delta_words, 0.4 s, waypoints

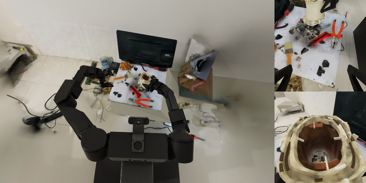R 81 1109 716, -72 32 62, 66 1 75, 71. L -186 1042 685, 75 66 5, 6 1 -100, 99. Camera 1249, 1 87 49, 100 -1 0

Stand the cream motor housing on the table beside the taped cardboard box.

R right 116 down 29 away 102 cw 27 tipright 1 close 40 L left 2 down 2 near 3 tipaway 0 open 1
